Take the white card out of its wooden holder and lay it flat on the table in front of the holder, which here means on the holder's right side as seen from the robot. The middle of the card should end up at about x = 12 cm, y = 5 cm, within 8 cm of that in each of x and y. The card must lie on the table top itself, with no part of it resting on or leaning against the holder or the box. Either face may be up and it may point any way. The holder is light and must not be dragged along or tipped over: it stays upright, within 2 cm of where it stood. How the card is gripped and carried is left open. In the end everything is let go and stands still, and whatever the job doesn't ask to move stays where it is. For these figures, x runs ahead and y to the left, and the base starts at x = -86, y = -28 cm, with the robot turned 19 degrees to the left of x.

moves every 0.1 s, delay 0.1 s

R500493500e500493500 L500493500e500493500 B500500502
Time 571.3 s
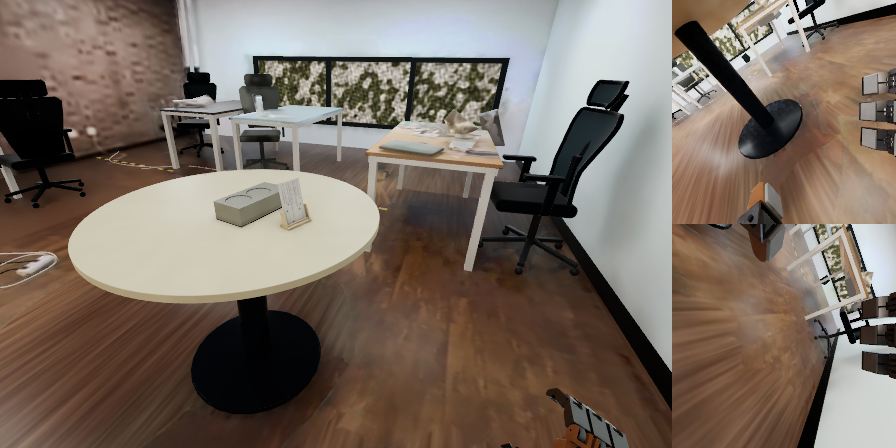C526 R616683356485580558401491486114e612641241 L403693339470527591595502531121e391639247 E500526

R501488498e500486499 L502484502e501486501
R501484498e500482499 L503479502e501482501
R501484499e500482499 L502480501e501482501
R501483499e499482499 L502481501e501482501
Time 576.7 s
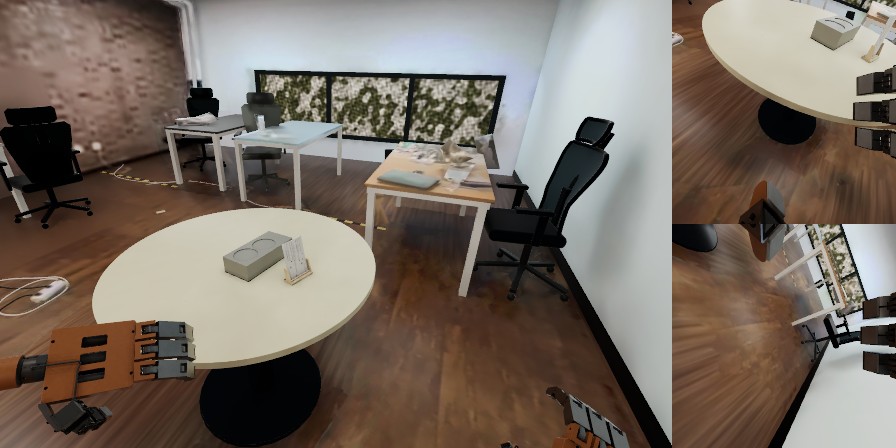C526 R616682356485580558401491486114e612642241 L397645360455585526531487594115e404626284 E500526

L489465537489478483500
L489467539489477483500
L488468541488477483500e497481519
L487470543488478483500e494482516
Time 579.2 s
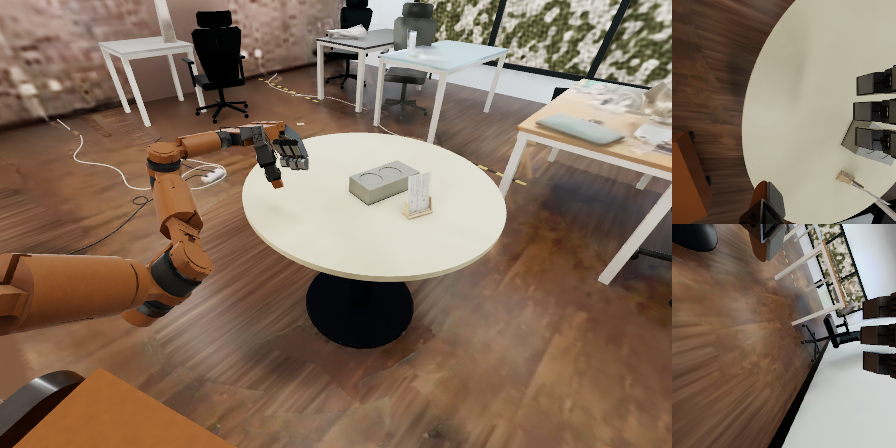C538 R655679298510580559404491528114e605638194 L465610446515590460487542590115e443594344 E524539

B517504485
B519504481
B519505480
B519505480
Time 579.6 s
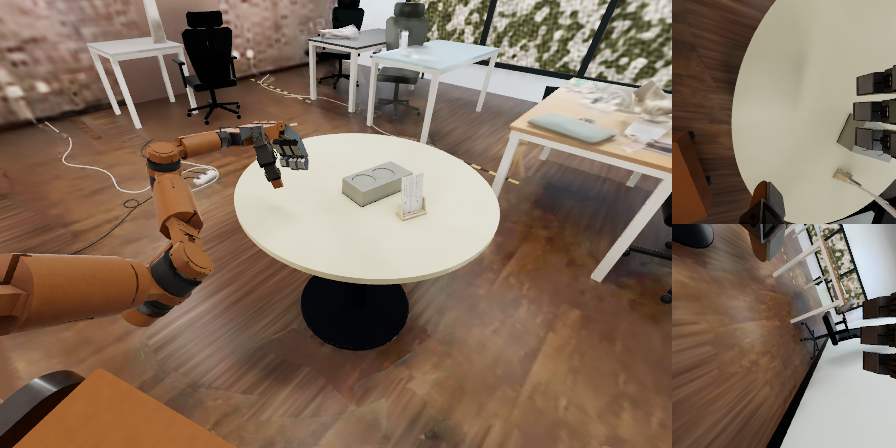C538 R655679298510580559404491528114e605638194 L465610446515590460487542590115e442594343 E524539

B519505480
B519505480
B519504480
B519504480
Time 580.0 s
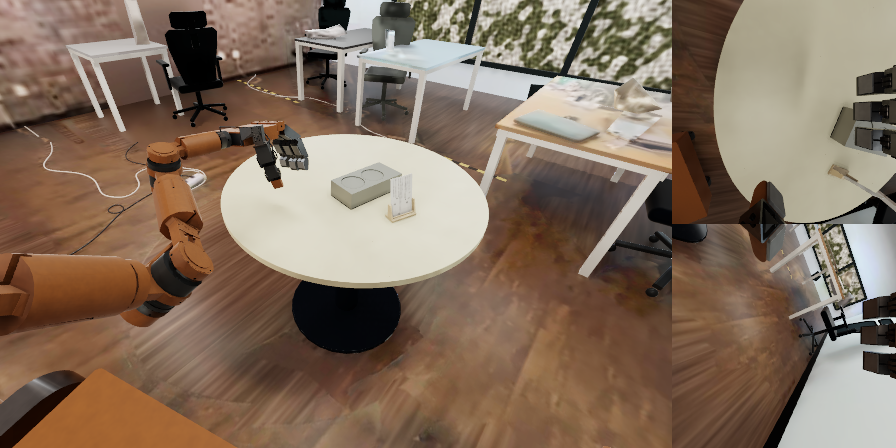C538 R655679298510580559404491528114e605638194 L465610446515590460487542590115e442594343 E524539

B519504480
B519505479
B519505480
B519505480
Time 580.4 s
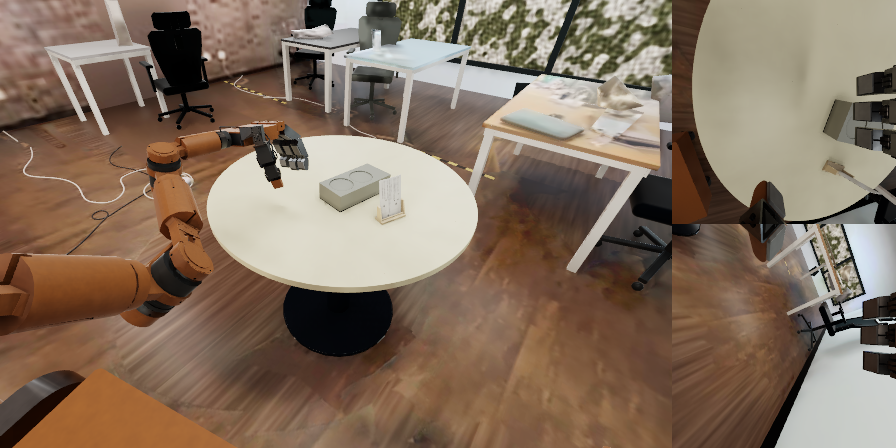C538 R655679298510580559404491528114e605638194 L465610446515590460487542590115e442594343 E524539

B519505480
B519504480
B519504480
B519504480
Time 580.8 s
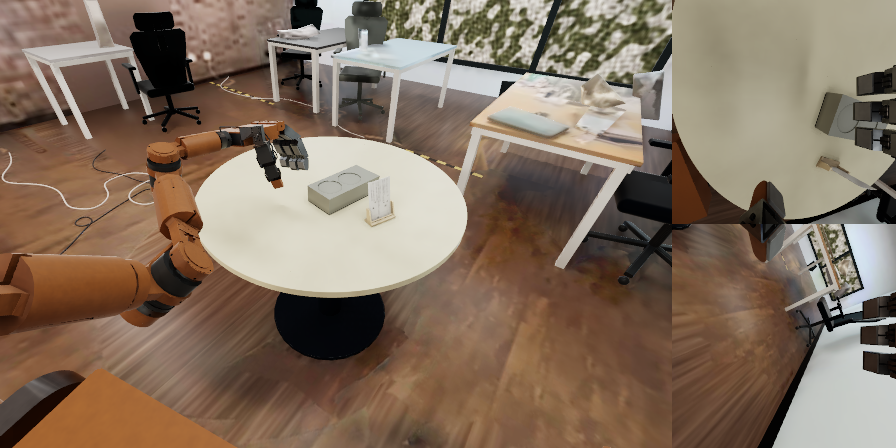C538 R655679298510580559404491528114e605638194 L465610446515590460487542590115e442594343 E524539

B519505479
B519505479
B519505480
B519505480
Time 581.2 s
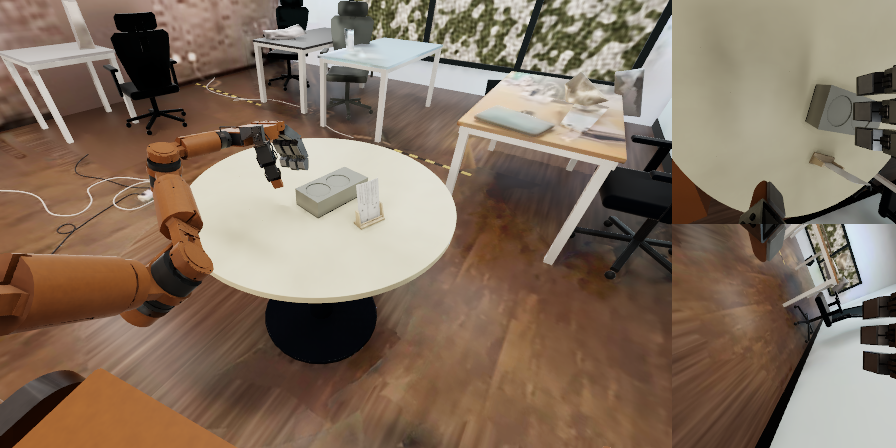C538 R655679298510580559404491528114e605638194 L465610446515590460487542590115e442594343 E524539

B519505480
B518505480
B518505480
B518504479
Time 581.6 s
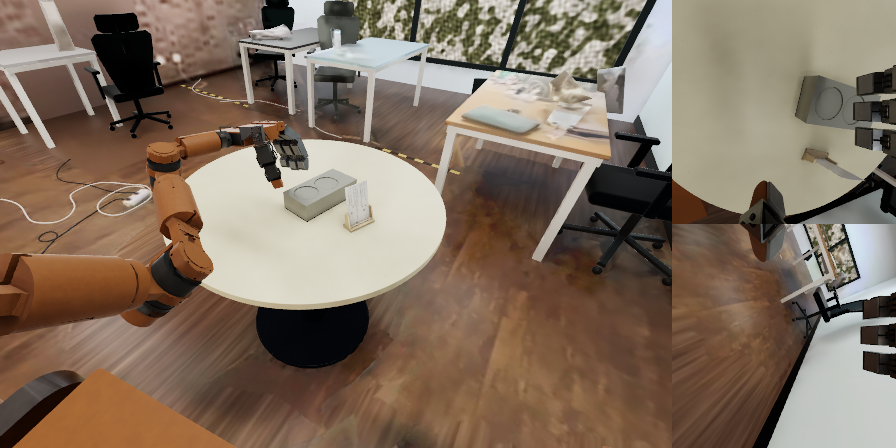C538 R655679298510580559404491528114e605638194 L465610446515590460487542590115e442594343 E524539

B519504479
B519504480
B519504480
B519504480
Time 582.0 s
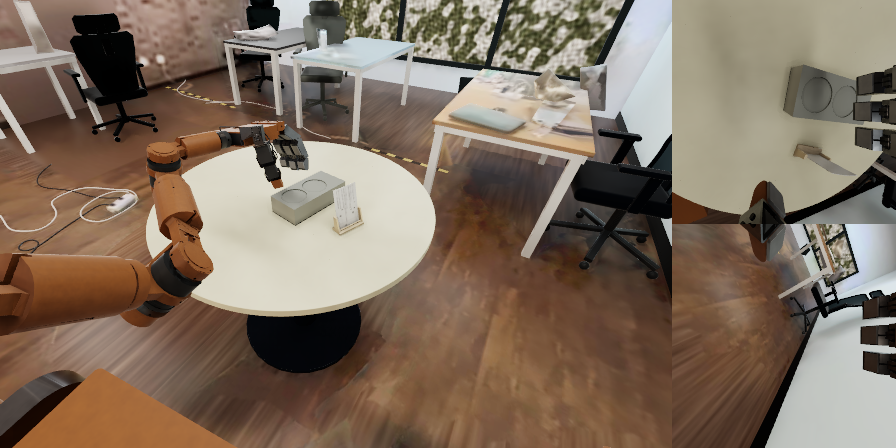C538 R655679298510580559404491528114e605638194 L465610446515590460487542590115e442594343 E524539

B519504480
B519504480
B519504480
B519504480
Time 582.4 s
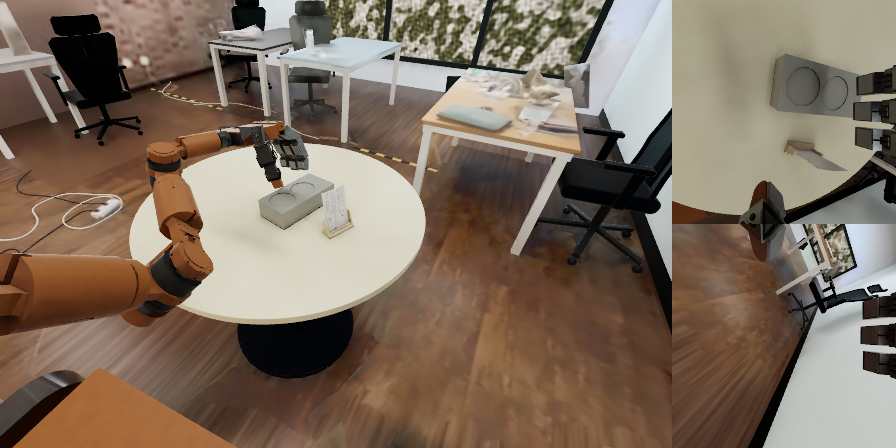C538 R655679298510580559404491528114e605638194 L465610446515590460487542590115e442594343 E524539

B519504480
B519503479
B519503479
B519503479
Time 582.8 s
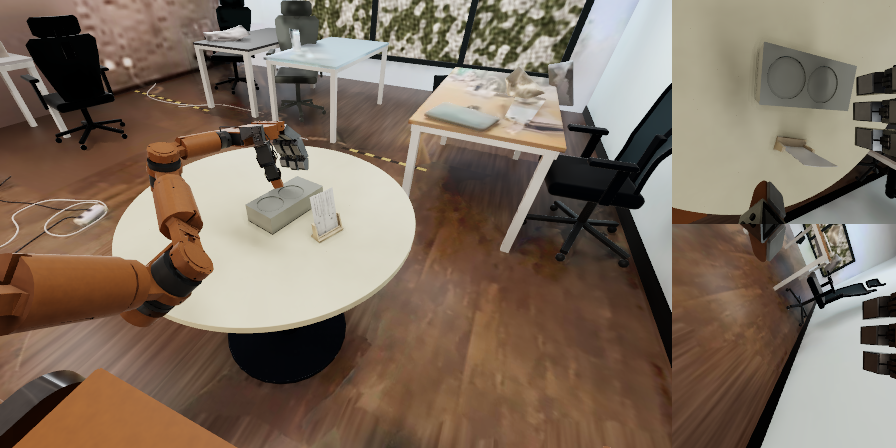C538 R655679298510580559404491528114e605638194 L465610446515590460487542590115e442594343 E524539

B519503480
B519504480
B519504480
B519504480
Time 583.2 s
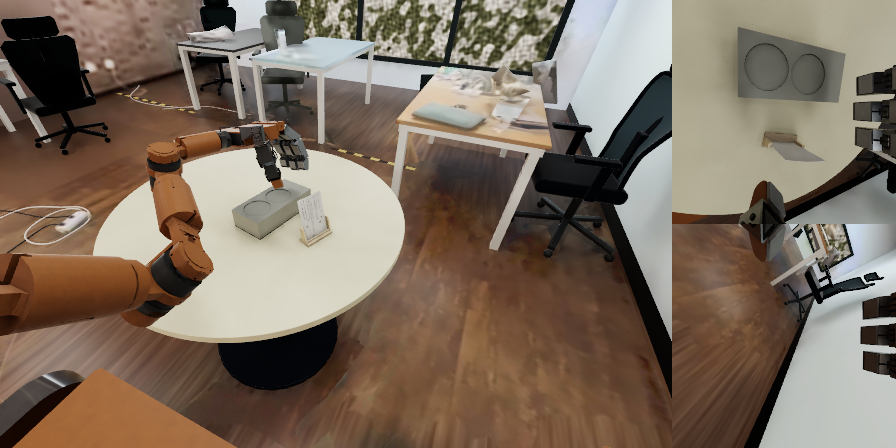C538 R655679298510580559404491528114e605638194 L465610446515590460487542590115e442594343 E524539

B519503480
B519503480
B519503480
B515502485
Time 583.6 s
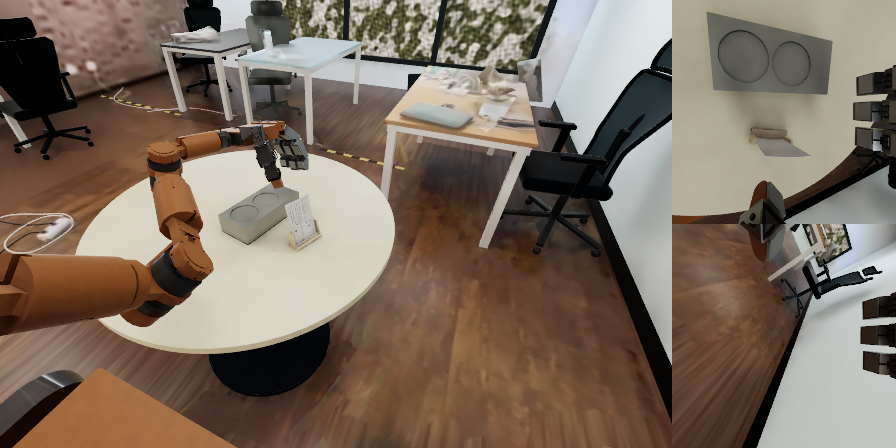C538 R655679298510580559404491528114e605638194 L465610446515590460487542590115e442594343 E524539

B510502490
B505501493
hold
hold
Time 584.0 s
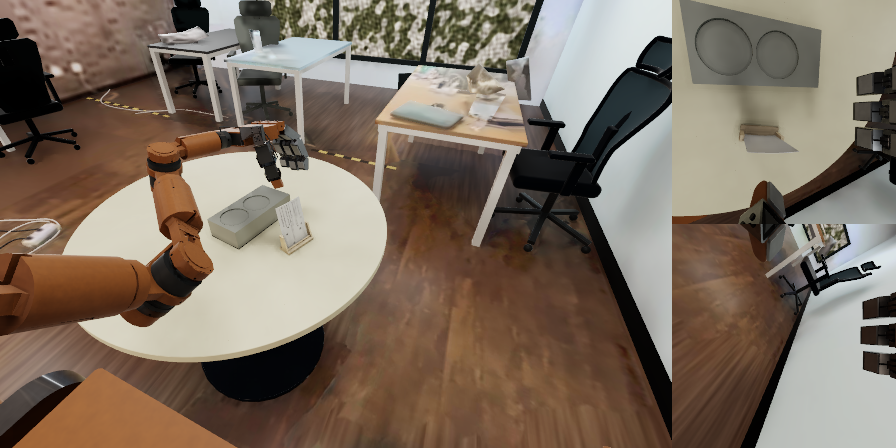C538 R655679298510580559404491528114e605638194 L465610446515590460487542590115e442594343 E524539

hold
hold
hold
L504505500
L507510500
